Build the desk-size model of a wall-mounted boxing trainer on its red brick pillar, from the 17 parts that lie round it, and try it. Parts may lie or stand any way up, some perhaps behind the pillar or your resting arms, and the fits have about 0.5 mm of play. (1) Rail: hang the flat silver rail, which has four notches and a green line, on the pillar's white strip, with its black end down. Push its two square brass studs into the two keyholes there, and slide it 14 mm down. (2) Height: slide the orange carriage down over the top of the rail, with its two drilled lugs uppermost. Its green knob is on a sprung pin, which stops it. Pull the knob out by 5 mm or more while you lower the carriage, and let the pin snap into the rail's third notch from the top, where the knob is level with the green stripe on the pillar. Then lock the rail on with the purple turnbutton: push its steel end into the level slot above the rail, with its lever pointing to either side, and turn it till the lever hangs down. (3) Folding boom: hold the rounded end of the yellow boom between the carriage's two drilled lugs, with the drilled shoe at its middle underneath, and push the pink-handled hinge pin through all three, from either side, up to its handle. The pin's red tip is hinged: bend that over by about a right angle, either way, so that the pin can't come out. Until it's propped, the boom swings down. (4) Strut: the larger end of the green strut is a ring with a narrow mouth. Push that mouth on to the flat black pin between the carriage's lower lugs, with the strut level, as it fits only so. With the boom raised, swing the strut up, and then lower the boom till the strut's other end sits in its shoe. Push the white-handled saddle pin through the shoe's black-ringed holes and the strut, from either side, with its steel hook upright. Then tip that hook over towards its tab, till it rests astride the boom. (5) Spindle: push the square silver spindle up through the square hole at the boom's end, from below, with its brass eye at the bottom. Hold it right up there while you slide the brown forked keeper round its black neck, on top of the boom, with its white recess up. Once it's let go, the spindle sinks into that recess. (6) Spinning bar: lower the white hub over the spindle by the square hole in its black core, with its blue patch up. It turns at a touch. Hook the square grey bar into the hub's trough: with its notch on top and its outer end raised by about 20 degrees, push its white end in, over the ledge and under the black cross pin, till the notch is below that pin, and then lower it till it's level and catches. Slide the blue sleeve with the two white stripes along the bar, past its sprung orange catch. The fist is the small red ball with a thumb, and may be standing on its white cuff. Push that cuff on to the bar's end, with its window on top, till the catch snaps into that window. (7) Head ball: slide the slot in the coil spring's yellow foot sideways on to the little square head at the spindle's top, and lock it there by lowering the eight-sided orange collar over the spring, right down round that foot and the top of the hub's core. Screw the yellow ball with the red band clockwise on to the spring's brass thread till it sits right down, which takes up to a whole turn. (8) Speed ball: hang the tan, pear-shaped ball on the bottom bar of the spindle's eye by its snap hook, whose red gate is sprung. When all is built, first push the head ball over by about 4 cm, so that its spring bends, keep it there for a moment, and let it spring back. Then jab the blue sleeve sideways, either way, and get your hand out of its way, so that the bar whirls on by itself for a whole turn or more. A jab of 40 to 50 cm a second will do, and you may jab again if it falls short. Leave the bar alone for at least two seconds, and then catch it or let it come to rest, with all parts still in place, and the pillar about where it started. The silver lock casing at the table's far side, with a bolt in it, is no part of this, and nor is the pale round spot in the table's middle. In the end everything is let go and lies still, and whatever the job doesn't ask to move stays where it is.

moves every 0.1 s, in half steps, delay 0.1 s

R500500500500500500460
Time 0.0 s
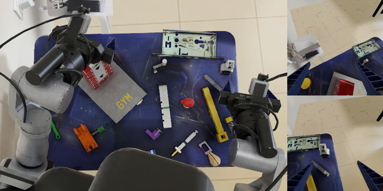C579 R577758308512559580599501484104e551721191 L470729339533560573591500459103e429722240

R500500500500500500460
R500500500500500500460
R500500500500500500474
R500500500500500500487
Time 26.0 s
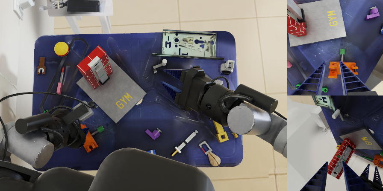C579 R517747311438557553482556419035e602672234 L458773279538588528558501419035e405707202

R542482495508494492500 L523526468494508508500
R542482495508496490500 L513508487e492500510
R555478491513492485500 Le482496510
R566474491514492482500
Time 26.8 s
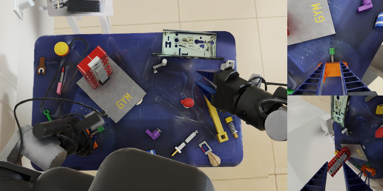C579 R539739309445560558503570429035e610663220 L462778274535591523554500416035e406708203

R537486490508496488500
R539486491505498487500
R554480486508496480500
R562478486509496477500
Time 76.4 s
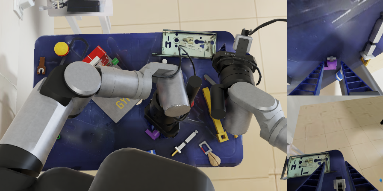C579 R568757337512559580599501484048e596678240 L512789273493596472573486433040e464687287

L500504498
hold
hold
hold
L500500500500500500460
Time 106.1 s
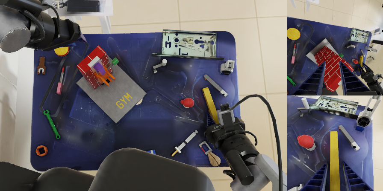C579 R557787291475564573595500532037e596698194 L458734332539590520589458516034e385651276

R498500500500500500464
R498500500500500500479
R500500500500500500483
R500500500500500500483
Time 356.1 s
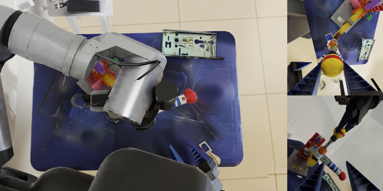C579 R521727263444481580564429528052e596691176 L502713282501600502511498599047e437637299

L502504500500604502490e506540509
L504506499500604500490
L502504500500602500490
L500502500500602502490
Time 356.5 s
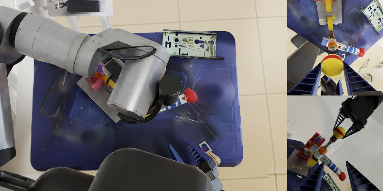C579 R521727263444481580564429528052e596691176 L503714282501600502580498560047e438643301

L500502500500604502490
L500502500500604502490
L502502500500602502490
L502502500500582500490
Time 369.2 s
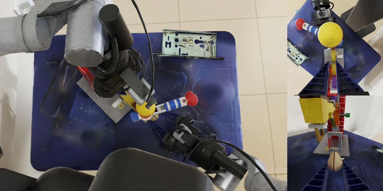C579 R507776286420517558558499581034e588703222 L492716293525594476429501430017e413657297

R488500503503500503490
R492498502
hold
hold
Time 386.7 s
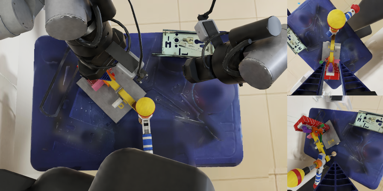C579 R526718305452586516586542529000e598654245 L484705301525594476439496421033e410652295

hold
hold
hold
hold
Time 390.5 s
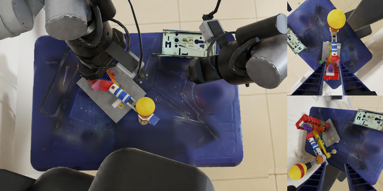C579 R529713303452586515586543529047e599652244 L484705301525594476439496421033e410652295

R505486503
R500496502
R500496502
R500496502
R500496502
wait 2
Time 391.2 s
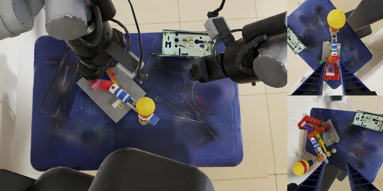C579 R530710303452586516586542529050e600651243 L484705301525594476439496421033e410652295

hold
hold
hold
hold
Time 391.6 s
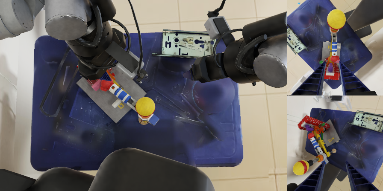C579 R530710303452586516586542529050e600651243 L484705301525594476439496421033e410652295

hold
hold
hold
hold
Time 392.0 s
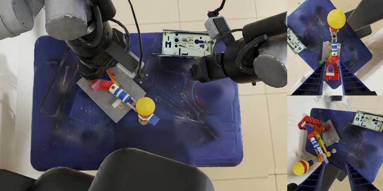C579 R530710303452586516586542529050e600651243 L484705301525594476439496421033e410652295

hold
hold
hold
hold
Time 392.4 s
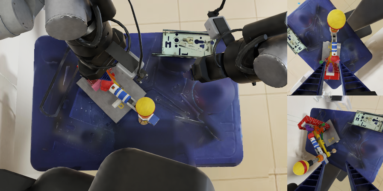C579 R530710303452586516586542529050e600651243 L484705301525594476439496421033e410652295

done
